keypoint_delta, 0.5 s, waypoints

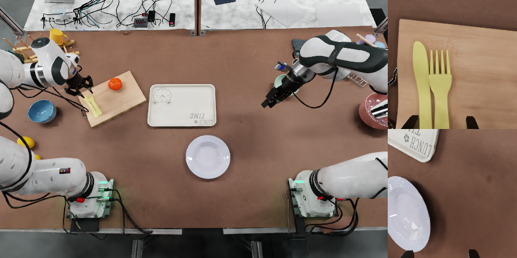R 320 817 426, -50 80 -33, 76 59 28, 51. L -578 933 561, 0 100 -2, 81 1 59, 43. Camera 1040, -1 93 36, 100 1 0

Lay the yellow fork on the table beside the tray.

R453567463491477490463480488 L495541500496500501505500503
